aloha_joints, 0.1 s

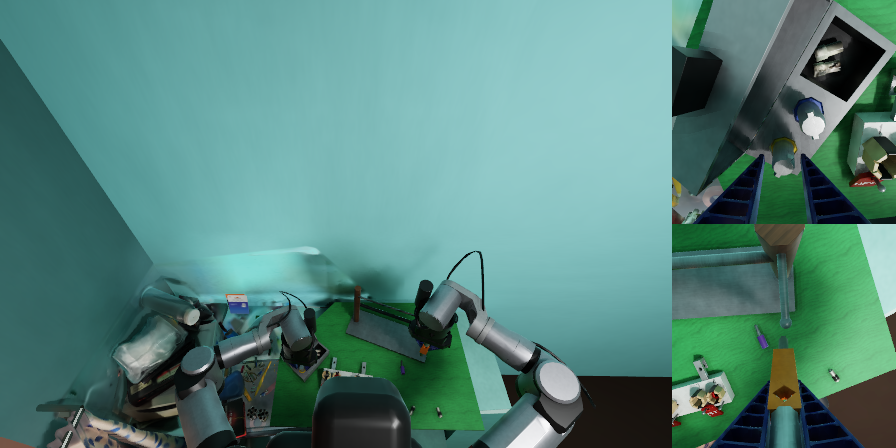R joints -89 -78 64 -105 -97 91 -16, 381 -255 274, 13 -5 -99, -39 -92 0, 22. L joints -72 53 -64 -98 79 87 37, 369 152 120, 1 0 -100, -15 -99 0, 33. Camera -65 0 1267, 71 3 -71, 2 -100 -2
[-1.250, 0.927, -1.113, -1.714, 1.380, 1.515, 0.649, 0.32, -1.548, -1.355, 1.110, -1.837, -1.694, 1.590, -0.272, 0.21]

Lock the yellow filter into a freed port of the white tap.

[-1.250, 0.927, -1.113, -1.714, 1.380, 1.515, 0.649, 0.31, -1.549, -1.340, 1.112, -1.769, -1.686, 1.595, -0.335, 0.00]
